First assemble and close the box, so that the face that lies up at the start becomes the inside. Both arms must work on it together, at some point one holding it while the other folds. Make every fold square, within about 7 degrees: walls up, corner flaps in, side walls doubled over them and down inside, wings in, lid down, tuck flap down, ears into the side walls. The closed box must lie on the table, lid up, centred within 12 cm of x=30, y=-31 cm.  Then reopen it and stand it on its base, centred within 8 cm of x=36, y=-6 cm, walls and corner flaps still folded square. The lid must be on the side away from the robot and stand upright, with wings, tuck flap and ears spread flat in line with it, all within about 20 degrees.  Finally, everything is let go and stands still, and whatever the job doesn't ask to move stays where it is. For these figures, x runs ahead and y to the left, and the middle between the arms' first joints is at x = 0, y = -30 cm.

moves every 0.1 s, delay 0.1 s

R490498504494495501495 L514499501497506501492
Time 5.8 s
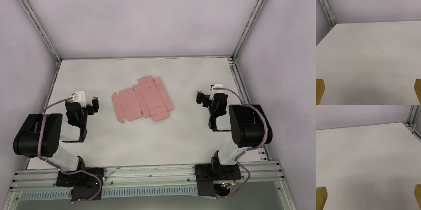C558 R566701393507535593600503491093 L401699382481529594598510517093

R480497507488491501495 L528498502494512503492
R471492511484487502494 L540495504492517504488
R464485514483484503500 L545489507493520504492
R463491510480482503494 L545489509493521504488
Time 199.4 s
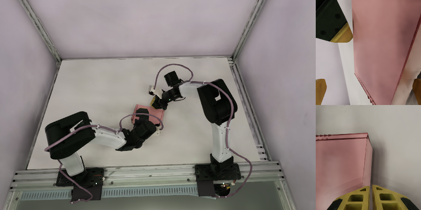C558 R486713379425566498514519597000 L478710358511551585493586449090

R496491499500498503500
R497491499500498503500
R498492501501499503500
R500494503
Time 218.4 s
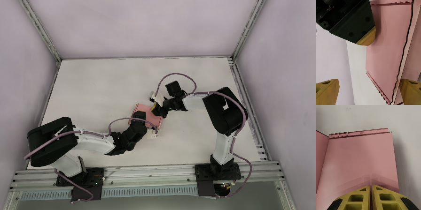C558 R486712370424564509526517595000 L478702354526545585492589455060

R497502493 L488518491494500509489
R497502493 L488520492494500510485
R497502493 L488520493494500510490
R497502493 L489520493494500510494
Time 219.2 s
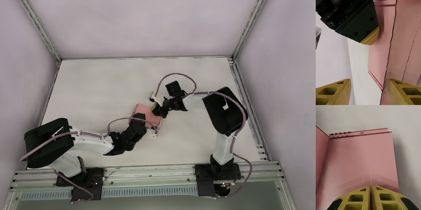C558 R486712370424564509526517595000 L477701354526545585492589455037

R497502493 L491518494495500508500
R497502493 L493515495496500506500
R497502493 L495511496497500505500
R497502493 L497509497497500504500
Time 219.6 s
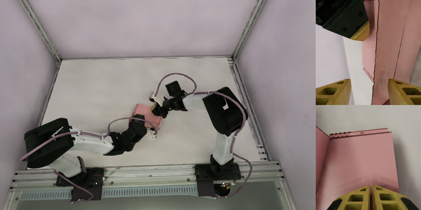C558 R486712370424564509526517595000 L476704353523549584489587453037

R497502493 L498507498498501503500
R497502493 L500504499
R497502493 L501502500
R497502493 L501502500
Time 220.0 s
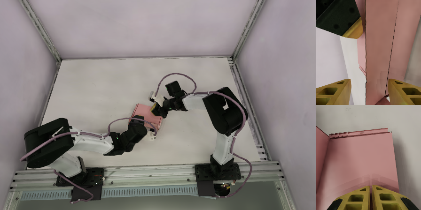C558 R486712370424564509526517595000 L475705352522551583487586451037

R497502493 L501502499
R497502493 L501502500
R497502493 L501502500
R497502493
R497502493
R497502493
R497502493
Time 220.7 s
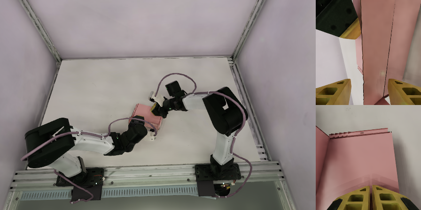C558 R486712370424564509526517595000 L475706352522551583486586451037

R498499495
R499496496
R498489496
R498482496
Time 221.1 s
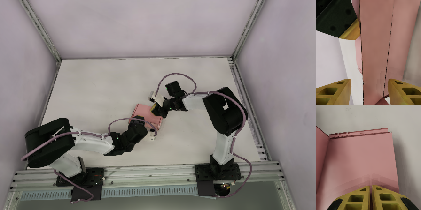C558 R486712370424564509526517595000 L475706352522551583485586451037

R498483496 L500501501494500501500
R498483496 L500504501487500503500
R505483492503500506500 L500505501482500505500
R512483487507502511500 L500503503479499505500
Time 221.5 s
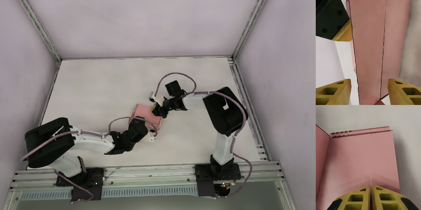C558 R487711369425565508526518595000 L475707352522557579482582446037

R518483484511503515500 L498505500477499506500
R518481488514504517500 L495509497476500507500
R511481497512503514500 L493510494481500507500
R509481500512503513500 L492512493481500507500
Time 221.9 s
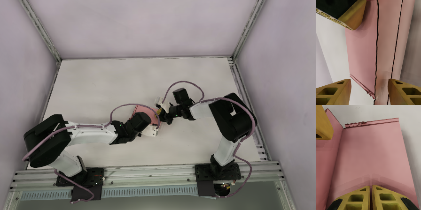C558 R493711362419557513526515596000 L477707354521570568480571432037

R509481500511502512500 L493511493482499507500
R511481499511503512500 L495507497483499505500
R508481500510502510500 L495504497487498504500
R506483502510502510500 L494504496488499504500
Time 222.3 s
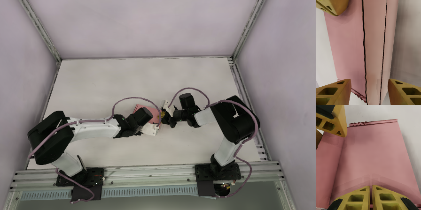C558 R496711359415550518527510596000 L476709353518580557476560423037

R505485502509502509500 L495504495488499504500
R506487501509502509500 L495503497488498504500
R505489501509501509500 L496502498488498504500
R505490502509501510500 L495502498488499504500
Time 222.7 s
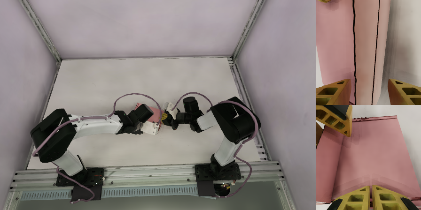C558 R498711358413544523528506596000 L476711353515585550474552419037

R504490502507501508500 L494501497490499504500
R502490503505501506500 L494500496492499503500
R501490503504501504500 L494500496494499503500
R501491503503500504500 L495500497496499503487
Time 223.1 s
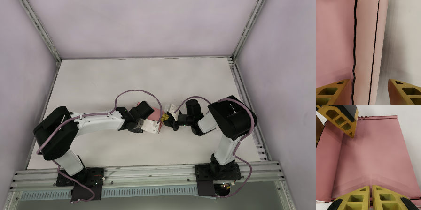C558 R499711358411539525528503596000 L476711353514589544474547415037

R501490503503500503500 L495499498496499502488
R501491503502500503500 L496499498497499502494
R501491503502501503500 L495499498497499502500
R500491503503501503500 L496501498498499502500
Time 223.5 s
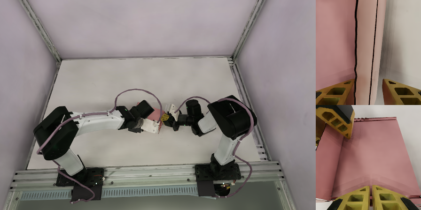C558 R499711358411538524528504596000 L476711353514589543474545415025

R500491503503500502500 L496501499
R499491504503500502500 L498501499499499501487
R498492504504500502500 L500500500500499500487
R498492503504499502500 L501499501500499499493
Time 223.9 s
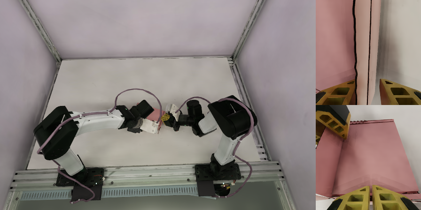C558 R500711358411538525529505596000 L474711352511591541473542413016

R498492503504499501500 L502498501
R498492503504499501500 L502498501
R498492503504499501500 L502499501
R498493503503499501500 L501499501501500500487
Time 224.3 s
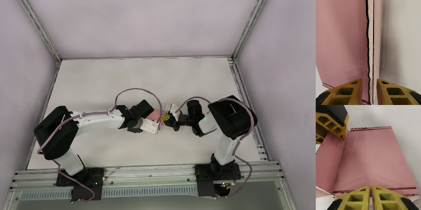C558 R500711358411537525529504596000 L474711352511591541474542413013

R498494503503499501500 L501499501501500500487
R498495502
R498495502
R498496502
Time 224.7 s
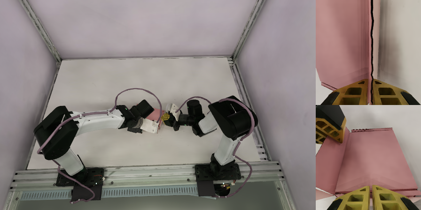C558 R500710358411537525529504596000 L474711352512591541474542413001

R498496502
R499497502
R499498502
R499498502
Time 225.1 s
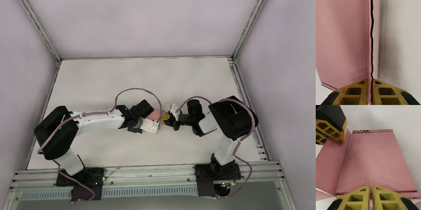C558 R500709358410536525528503596000 L474711352512591541474542413001

R499499502
hold
hold
hold
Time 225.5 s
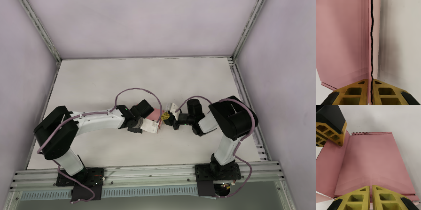C558 R499709359410536526528502596000 L474711352512591541474542413001

hold
R501504499
R503506499
R503510499
R503516498
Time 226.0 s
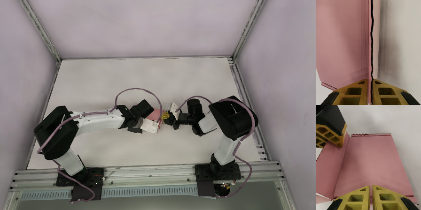C558 R499708359410534526528501596000 L474711352512591541474542413001

R502516496
R502513496497500499500
R502509496 L500489500
R502510495497500499500 L499478500
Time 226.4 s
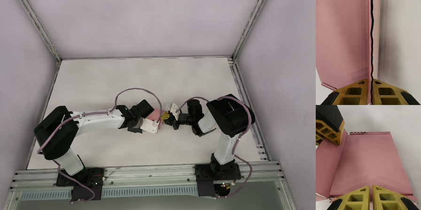C558 R499710360410534526528500596000 L475711352512590541474543413001

R502511495496500499500 L499469502499500500500
R503511494496501499500 L497464503497500502500
R503512494495501498500 L498461506495500502500
R504516494493502497500 L501459510494500501500
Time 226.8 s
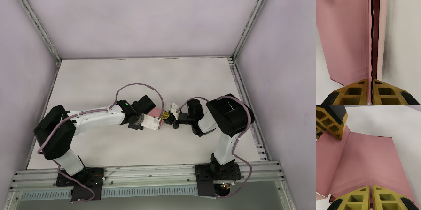C558 R499707360408530527527496596000 L475704354510591540474541413001

R505521492491502495500 L504463515494500500500
R505523490489502495500 L507468516492501500500
R503514493493501496500 L504479514489502502500
R501504498498501498500 L498490511486503506500
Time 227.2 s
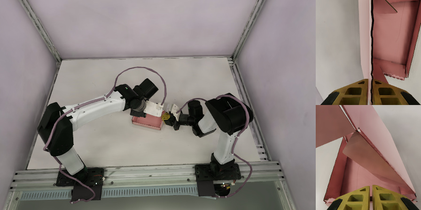C558 R500711360409533526528500596000 L479690363511591540477541412001

R501504497497501498500 L498494509485503505500
R501504497497501498500 L497496507486503505500
R501504498 L496497503488503504500
R501503498 L494499496490503504500
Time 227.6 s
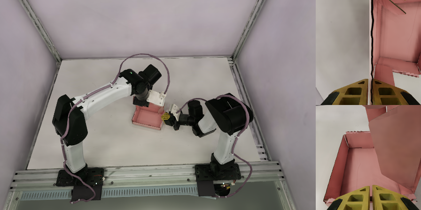C558 R500711360410534527528500596000 L481686371508594533476534409001

R501503498 L494500496491503503500
R500503498 L495500498492502503500
R500503498 L495499501492502502500
R500503498 L495499501493502502500
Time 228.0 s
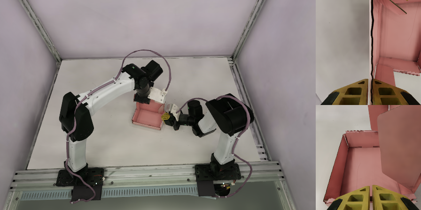C558 R500711360410534527529500596000 L482686373507596528475529408001

R501503498 L495499500493502502500
R501503498 L495499500493502502500
R501503498 L495499500494502502500
R501503498 L494499497494502502500
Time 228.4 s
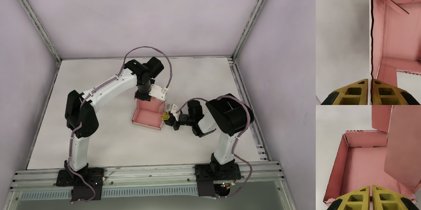C558 R500711360410534527529500596000 L483685375506597525475526407001

R501503498 L494499495495502501500
R501503498 L493499494496502501500
R501503498 L493499494496502501500
R501503498 L494499494496502501500
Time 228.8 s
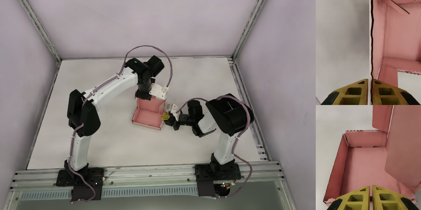C558 R500711360410534527529500596000 L483685376506597524475525407001

R501503498 L494499494496502501500
R501503498 L494499495497501501500
R501503498 L495498497
R501503498 L496498498
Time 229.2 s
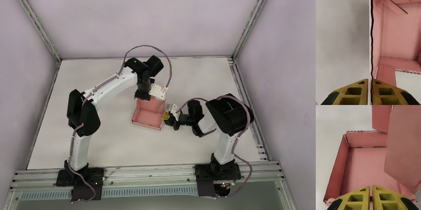C558 R500711360410534527529500596000 L482686375506597522474523406001

R501503498 L497498499
R501503498 L497498500
R501503498 L498498501
R501503498 L498498501
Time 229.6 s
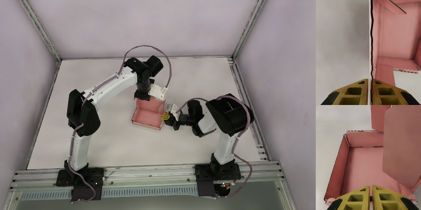C558 R500711359410534527529500596000 L482686374506598520473521406001

R501503498 L499498501
R501503498 L499498501
R501503498
R501503498 L499499501
R501503498
R501503498
R501503498
R501503498
R501503498
R501503498
R501503498
R501503498
R501503498
R501498498 L500499501500500500514
R501493498 L500499501500500500513
R501488499 L500499500500500499523
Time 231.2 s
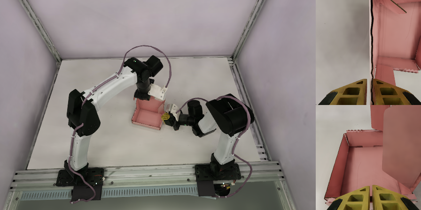C558 R500711359410535527529501596000 L481685375506598521473521406008

R499483499 L502499499500500499513
R498485501502499502500 L503484494500501499507
R497485503504498503500 L501470491
R496484505506498504500 L501467490
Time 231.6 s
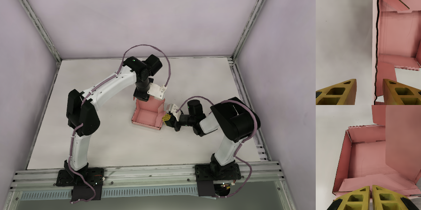C558 R501711358412540526530506595000 L481683375506597522474523406025

R499481503502503502514 L496478487501495496500
R502477500497507499506 L490493484501489493500
R504474498494512497500 L488500483503484490500
R505472500494514496500 L495499490506481485500
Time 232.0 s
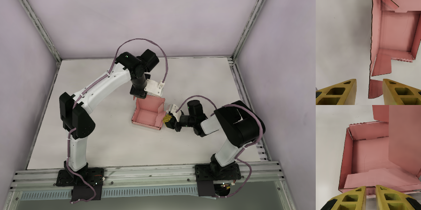C558 R502710356415545527534509594005 L478675372508597524479526406025

R507476500493517496506 L501498497509480482500
R509480501491518495506 L503498501509480480500
R509479502492519495506 L502498502509479479500
R508476504494520495500 L502497503509479479500
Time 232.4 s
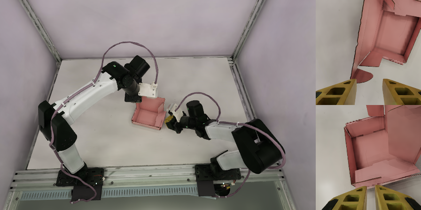C558 R505706351424556533548516586007 L473674367516593533499534406025

R506470508497521496505 L502496504509479478500
R504464512500523497500 L501495505509479477500
R503461514502524498500 L500496505508480476505
R503460514503525498500 L499496505508480476505
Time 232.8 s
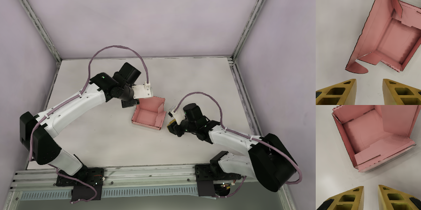C558 R510706347439569538565517574012 L471673364524587544522539411026

R502458515505526499506 L500496505507481475500
R500456516507527500506 L500497505507481474500
R497454518510527501505 L500499505507482474500
R495452520512528502500 L500500506507482473500
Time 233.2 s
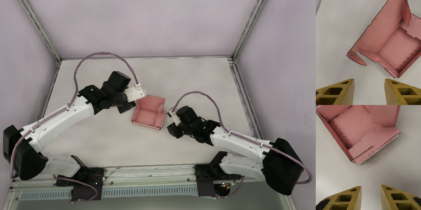C558 R512702344456577546579509560018 L467673361532578554544538419030

R491451522514528504500 L502501507507483472500
R487453523515529505500 L503502509507484472500
R485458524517528506506 L505503511507484471500
R483459524519528507506 L506503512507485470500
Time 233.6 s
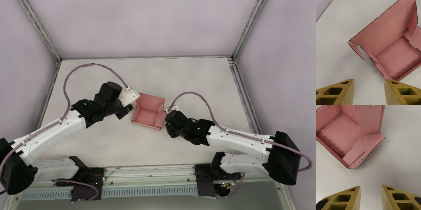C558 R511696344473576559590498544021 L464676360537569562563531429030

R482459525522527509506 L506502512507486469500
R480458525523525511500 L506500512508486469500
R480458524524523513500 L507497512508488469505
R480460522523520514500 L508494511508490471505
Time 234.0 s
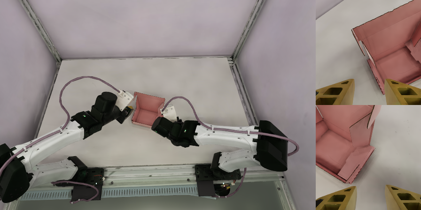C558 R508693347489567573596488525028 L463682360542558570577518439031

R481462519521517514500 L507491511507491474500
R483466517517512514500 L507487510507494479500
R483467515516510514505 L507485508506496485500
R482469514516509514505 L506487507505497489500
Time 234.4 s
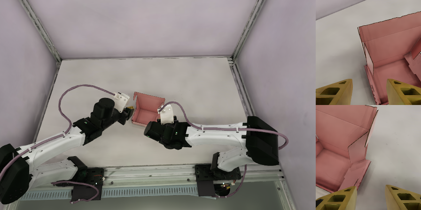C558 R507689349498556583598486512029 L463683361545548575584506446034

R478469514517509515500 L505490505504498491500
R477469514517509516500 L504493504503499493500
R478469513515507517500 L504495503503499494500
R479470512512506517500 L504496503503499495500
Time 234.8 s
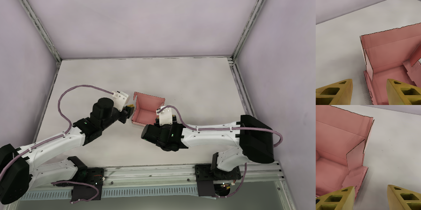C558 R506688350502548588599485506033 L464681362546544577585503447034

R480472511510504516500 L503496502502500496500
R480475510508503515500 L503497502
R481476510507503515500 L502499501
R481477509507503515500 L502502500
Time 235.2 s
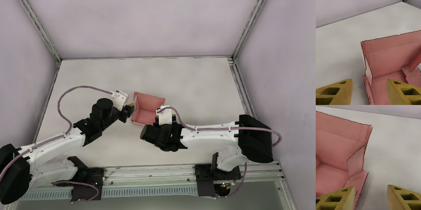C558 R505686351503545589599487504033 L464680363547540578585501448034

R483480508506502513500 L501504500
R488487506505502510500 L501505499
R492493504503501507500 L500504499
R495496502501500504500 L500503499
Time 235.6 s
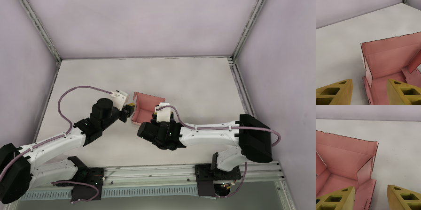C558 R502681352501541591600496501033 L465680363548540578585501448034

R497498501 L500502499
R499499501 L500502499
hold
hold
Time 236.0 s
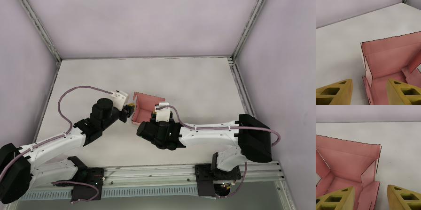C558 R501681353500540592600499501033 L464680363548540578585501448034

hold
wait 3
R504504513497503500500 L504506512498496503500
R508508527495506501500 L509510524496492504500
R508509530495506501500 L511507526497491503500
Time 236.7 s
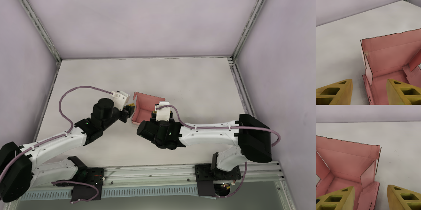C558 R501681355501541591600499499033 L465684364546544577586501448034

R504512525496508501500 L510492528502487499500
R499514519497510501500 L508485527505483497500
R499513518498512501500 L510485527506482496500
R506514517498514500500 L510486526506481496500
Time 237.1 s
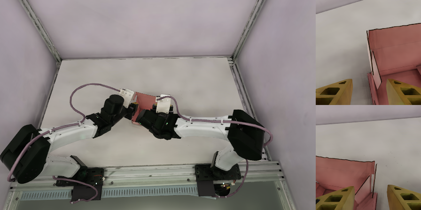C558 R502683363509543590599501489033 L466690370535551578590503457034

R510511510499511499500 L506482520507485495500
R511508504499508498500 L505478515507490495500
R510505500500505498500 L504477510507493495500
R509504500500504497500 L505478509507495495500
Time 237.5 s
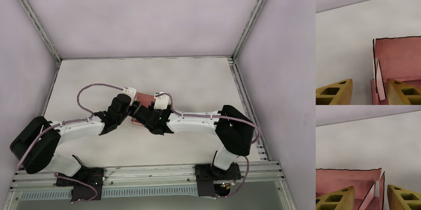C558 R502685367515545588598503481033 L467692374526551582594504467034

R509504500500503497492 L506479508506496495492
R508503500500503496492 L507479507506497496492
R507503500500503497500 L507482506505498496495
R505503500500502497500 L504489504504499498500
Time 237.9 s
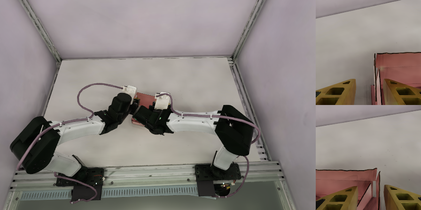C558 R503685367517544588598502479026 L468688376525547584595503470027

R503501500 L501496502
hold
R500500501500500500491 L500501499499500500491
R500500501500500500491 L500502499499500500490
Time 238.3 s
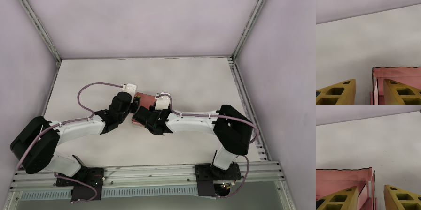C558 R504686367520544588598500478023 L468686377525545586596502471025

L500502499499501501495
L500502499
L500502499
hold
R499500500500499500492 L500502499499501501492
R499500500500499500492 L500502499499501501492
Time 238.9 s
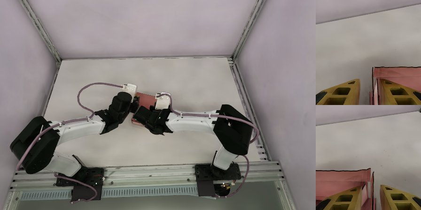C558 R504686367520544588597500478015 L468686377525545586596502471016

L500502499499501501495
hold
hold
hold
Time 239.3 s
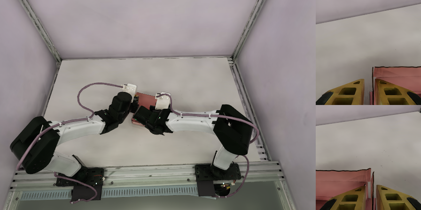C558 R504686367520544588597500478009 L468686377525545586596502471009

R499500499500500501491 L501501499500500500491
R499500500500500501491 L501500500500500500491
hold
hold
